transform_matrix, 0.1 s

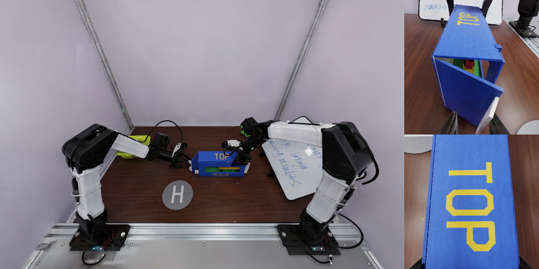R 304 -152 108, 2 57 -82, 100 -1 2, 75. L 301 75 83, -9 -93 -35, -99 6 9, 34. Camera -171 0 651, 78 1 -63, 0 -100 -1
right matrix: -0.005 1.000 0.021 0.304 0.825 -0.008 0.566 -0.152 0.566 0.020 -0.824 0.108; gripper: 0.075
left matrix: 0.061 -0.994 -0.087 0.301 -0.352 0.060 -0.934 0.075 0.934 0.087 -0.347 0.083; gripper: 0.034

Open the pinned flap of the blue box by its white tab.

right matrix: 0.018 1.000 0.013 0.303 0.816 -0.022 0.578 -0.149 0.578 0.000 -0.816 0.108; gripper: 0.069
left matrix: -0.004 -1.000 -0.018 0.305 -0.342 0.018 -0.940 0.064 0.940 0.002 -0.342 0.099
